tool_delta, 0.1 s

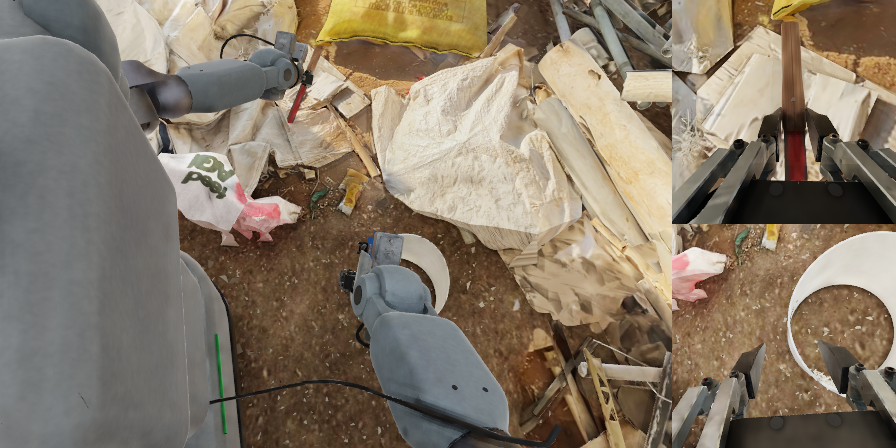R 51 869 342, -7 89 44, 98 14 -11, 55. L -82 949 962, 20 72 66, 96 -1 -28, 23. Camera 1008, 0 88 47, 100 0 0

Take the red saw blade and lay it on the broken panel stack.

R500500500500500500501 L496499506500500501477
